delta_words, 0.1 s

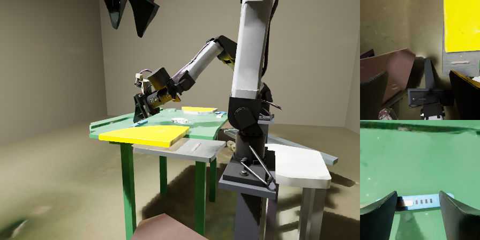R -174 167 884, -82 42 39, 41 -4 91, 59. L -120 -117 517, -45 87 19, 41 2 91, 87. Camera 199, 0 20 98, 100 0 0

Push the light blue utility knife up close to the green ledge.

R right 29 up 21 near 20 tipnear 1 cw 1 tipleft 3 close 1 L right 0
